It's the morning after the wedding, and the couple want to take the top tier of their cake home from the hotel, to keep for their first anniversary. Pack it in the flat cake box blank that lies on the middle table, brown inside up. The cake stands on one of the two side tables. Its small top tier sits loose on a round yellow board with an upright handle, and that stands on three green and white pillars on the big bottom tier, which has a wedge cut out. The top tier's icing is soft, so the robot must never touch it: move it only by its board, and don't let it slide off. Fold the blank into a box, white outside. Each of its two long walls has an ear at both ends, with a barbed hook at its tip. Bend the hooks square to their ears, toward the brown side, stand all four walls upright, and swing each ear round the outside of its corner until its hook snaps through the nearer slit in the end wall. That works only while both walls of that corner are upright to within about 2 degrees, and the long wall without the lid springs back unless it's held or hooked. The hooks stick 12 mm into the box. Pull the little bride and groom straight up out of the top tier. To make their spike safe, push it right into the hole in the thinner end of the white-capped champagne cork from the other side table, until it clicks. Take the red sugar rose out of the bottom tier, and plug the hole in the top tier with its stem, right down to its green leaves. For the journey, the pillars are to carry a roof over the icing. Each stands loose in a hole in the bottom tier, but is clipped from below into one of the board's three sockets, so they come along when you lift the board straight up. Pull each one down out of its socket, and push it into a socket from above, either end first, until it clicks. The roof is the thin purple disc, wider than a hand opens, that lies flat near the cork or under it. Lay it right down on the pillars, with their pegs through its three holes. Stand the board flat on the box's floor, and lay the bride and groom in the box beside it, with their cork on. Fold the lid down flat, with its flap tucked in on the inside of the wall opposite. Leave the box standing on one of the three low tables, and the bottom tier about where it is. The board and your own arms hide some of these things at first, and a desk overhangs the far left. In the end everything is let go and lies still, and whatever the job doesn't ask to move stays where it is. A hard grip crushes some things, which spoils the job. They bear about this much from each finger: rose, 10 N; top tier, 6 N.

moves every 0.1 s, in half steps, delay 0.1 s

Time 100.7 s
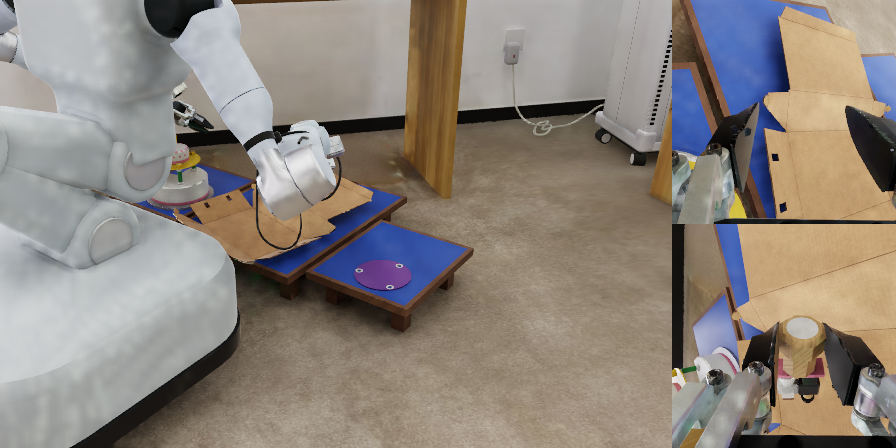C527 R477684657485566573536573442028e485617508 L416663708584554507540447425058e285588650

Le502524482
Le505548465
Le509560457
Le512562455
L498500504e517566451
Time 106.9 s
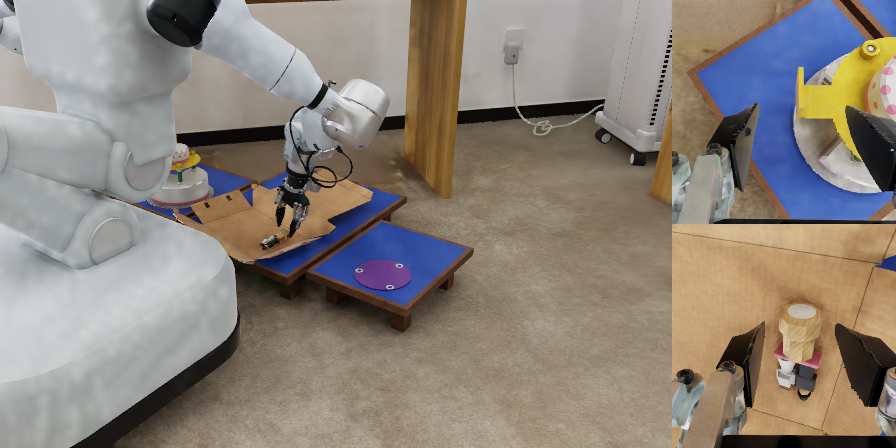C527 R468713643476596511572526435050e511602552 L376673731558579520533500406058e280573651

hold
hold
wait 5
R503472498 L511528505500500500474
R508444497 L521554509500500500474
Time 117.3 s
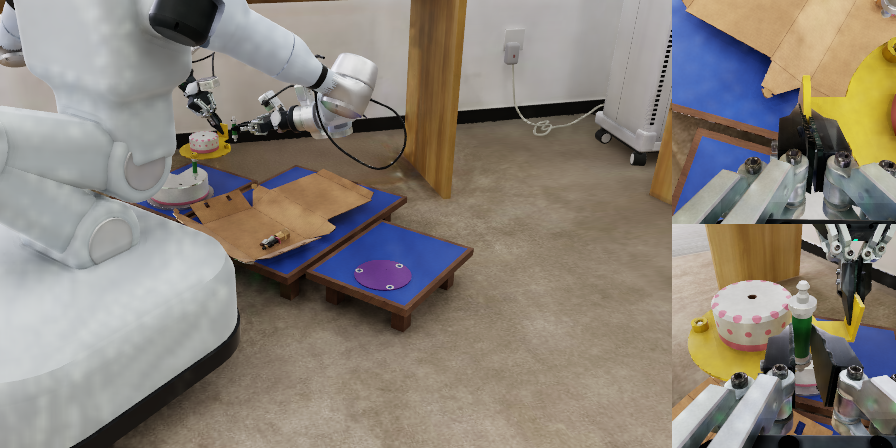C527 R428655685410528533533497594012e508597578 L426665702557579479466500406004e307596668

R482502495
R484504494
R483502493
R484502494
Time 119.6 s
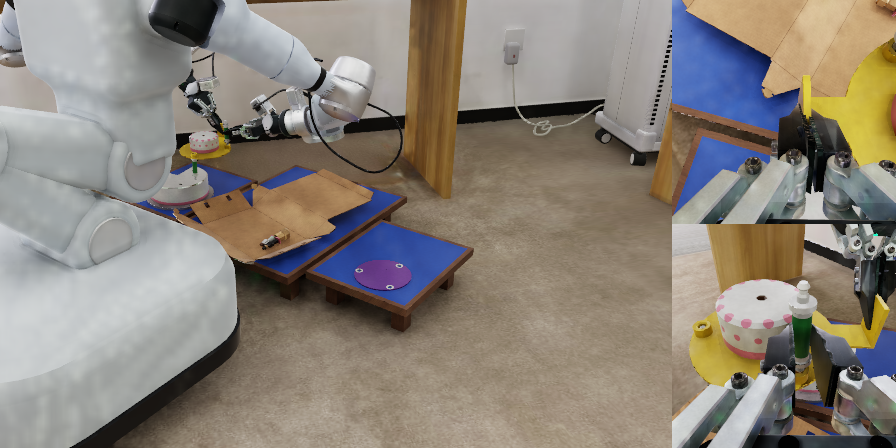C527 R423658684410528532533498594012e507599578 L426665702557579479466500406004e307596668

hold
hold
hold
R500504500
R500510500
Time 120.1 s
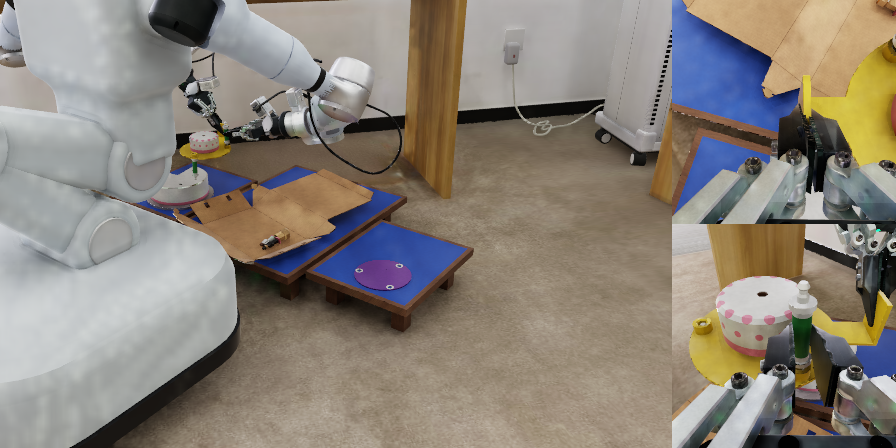C527 R424659684410528532533498594012e506599578 L426665702557579479466500406004e307596668

R500514500
R500514500
R500508500
R500506500
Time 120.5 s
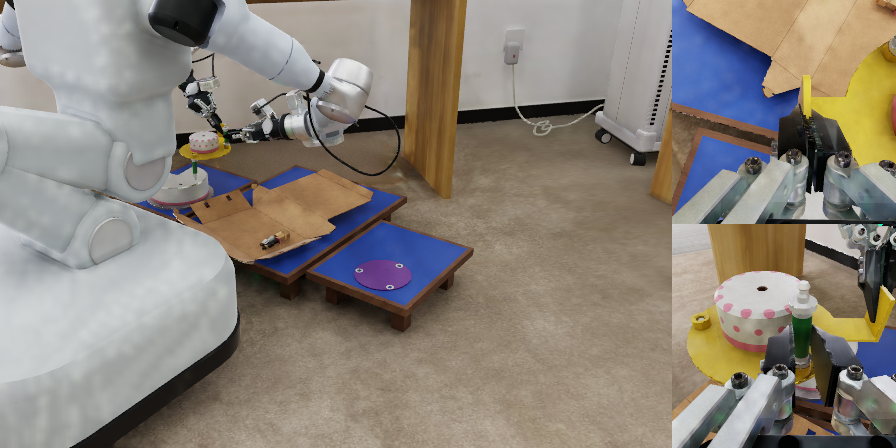C527 R423660684409527532533497594012e506600579 L426666702557580479466500406004e307596668

R502506499500500500514
R502506499500500500511
R502504499499500498508
hold
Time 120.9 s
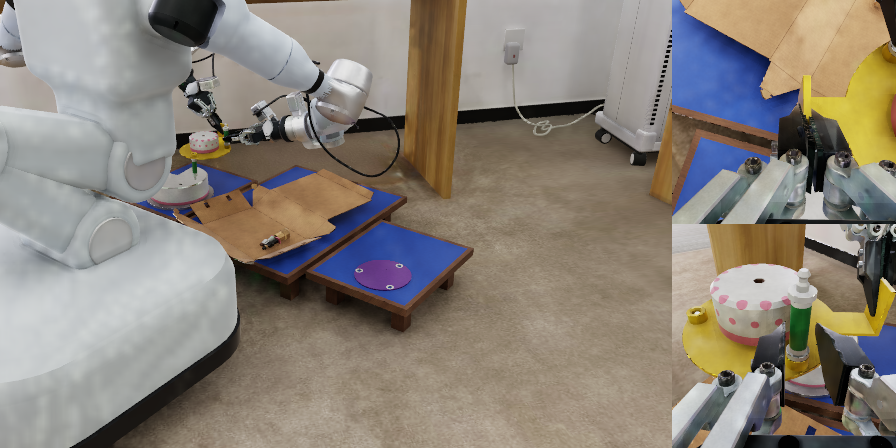C527 R424662683410528532533498594021e505600579 L426665701557579478466499406004e307596668

R500494503
R502496503
hold
R529494492500500500508
R553492482500500500508
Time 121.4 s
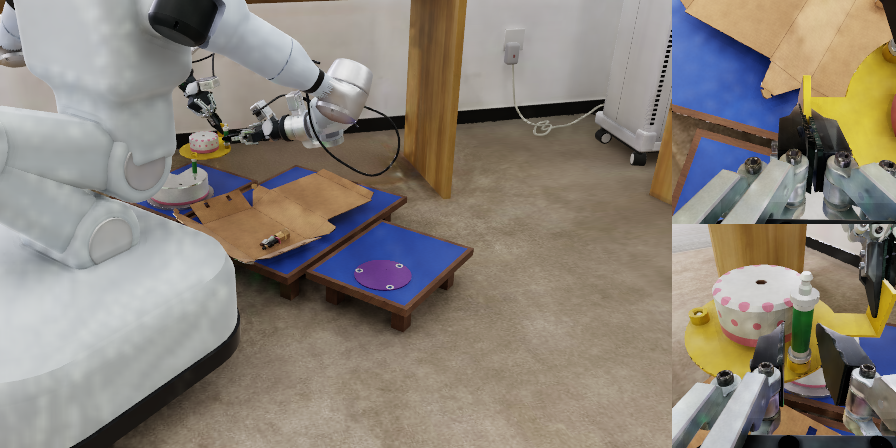C527 R424661682409528531532498595023e507599577 L426665702557579479466500406004e306596667

R562504466500512500513 L498508494500486500497
R550516453499520498509 L497514485500472500497
R522518455497512500506 L494512477500482500497
R507522451497516500500 L498510477499484498497
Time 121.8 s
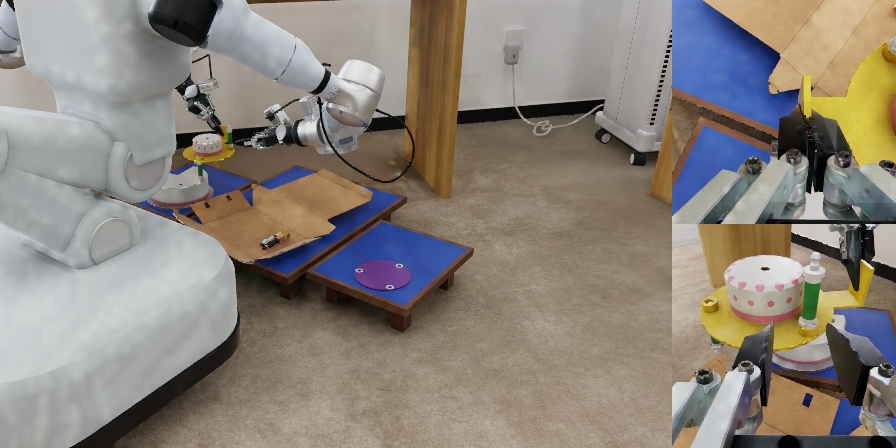C527 R435663676413529540541498591036e512598566 L425667700559579486477500403004e302596664

R505528445499526498500 L497510485500474500497
R504532436496520501500e509508408 L495512479498480501497e476492483
R501530436496520501500e502508413 L499508474497480500497e477490485
R507528444497528500500 L495512482500474500497
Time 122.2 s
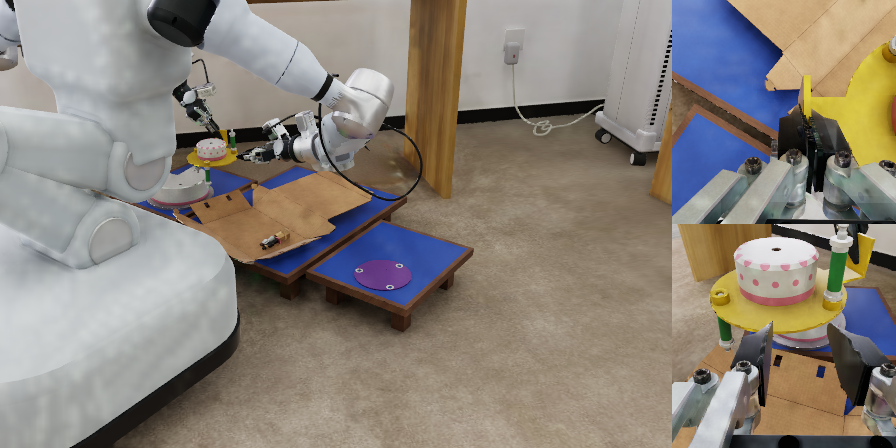C527 R437668668422530554556497583036e514598550 L425669700561579497496500400004e298597659

R504528443496522501500 L497514475500480500497
R502528440496522501500 L497512475498480501497
R505530438498526497500 L499510478499474498497e486500483
R501530438496520498500 L501508477499480498497e487492492
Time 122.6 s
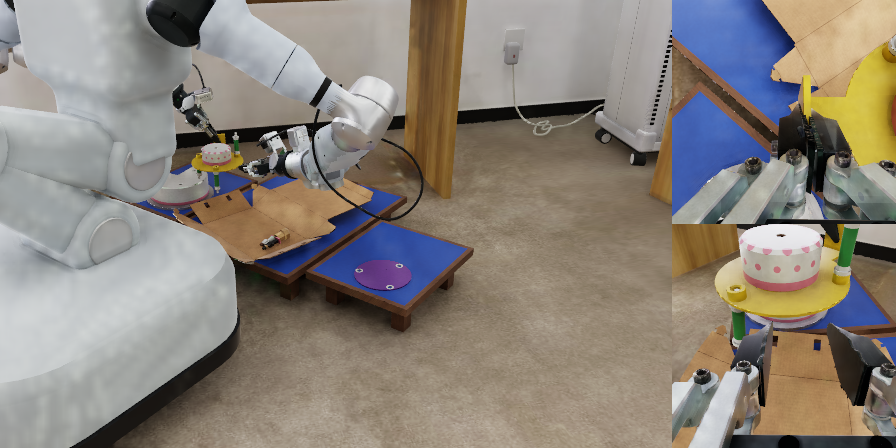C527 R441674658434533568571497571036e514597536 L425671698561579509514500401004e295598655

R499528440496522501500 L497512475498482501497
R506530439497528500500 L497514478498476501497
R499532440496520501500 L500512476499480498497
R497532443496520501500e481504449 L500510476499478498497e496506488
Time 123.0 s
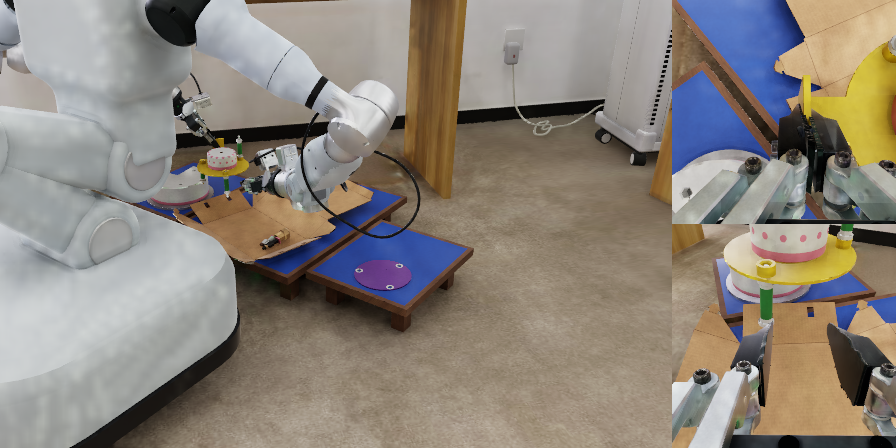C527 R442680648446535577581498558036e512595524 L424674695558579518529500404004e293599651

R501530450497526500500e479506449 L499512478500472500497e499508488
R496524459497518502500 L500510476500482500497
R485514489498510501500 L505504479
R485512513499512498500 L503500493e499478523
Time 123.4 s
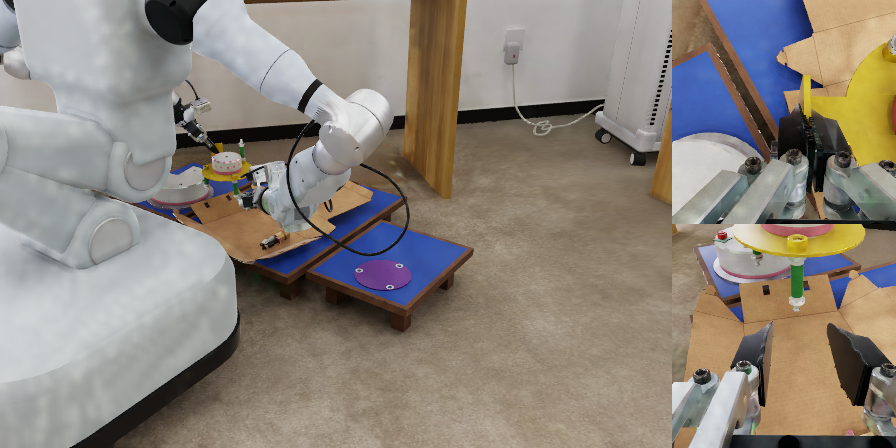C527 R444685642458536583589497546036e510597518 L423676692555579526542500409004e293600650

R476506522498506501500 L503498498e499468533
R477500523
R487498524 L502498496
R492498523
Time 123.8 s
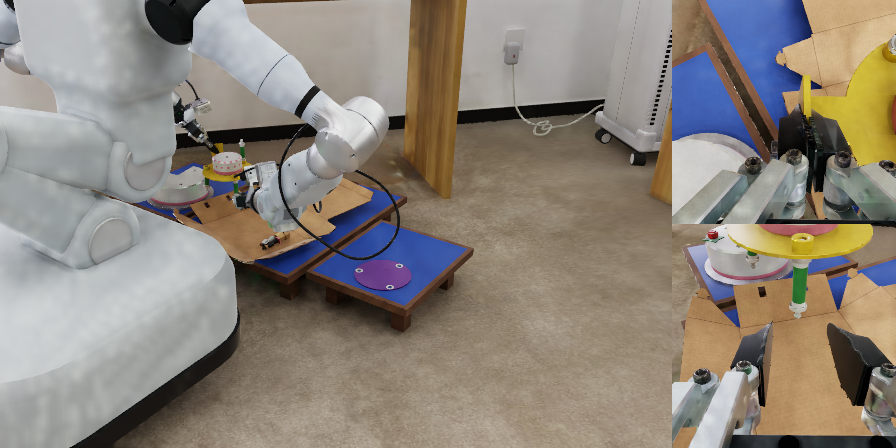C527 R440686646460537584590498544036e508600520 L424675692556579526542500409004e293597653

R494500519 Le501466533
R494500516 Le502460538
R494500516 L497500502
R495498518
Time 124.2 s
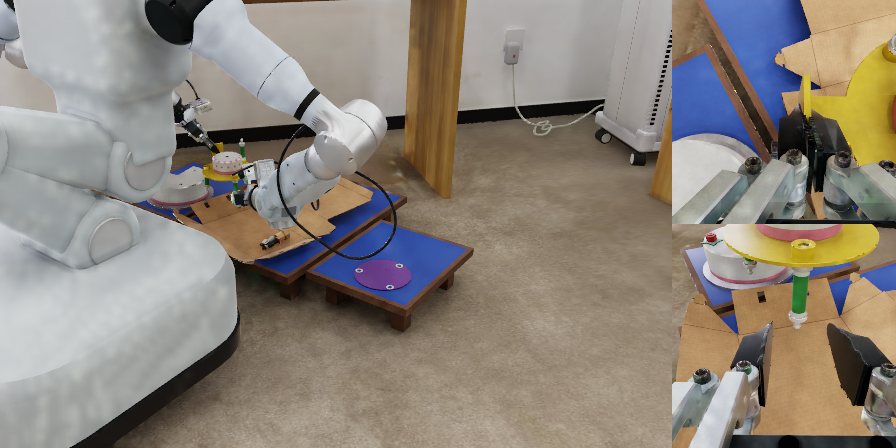C527 R439686649460537584590498544036e508602522 L424675692556579526542500409004e293593656

R496498515
R499498508 Le503474522
Le503476522
L498500504
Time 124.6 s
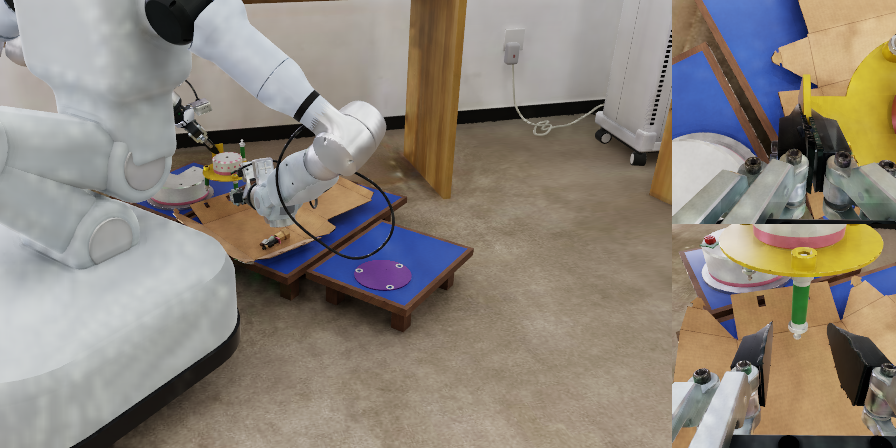C527 R438686650460537584590498544036e507602523 L424675692556579526542500409004e293592657

hold
hold
hold
hold
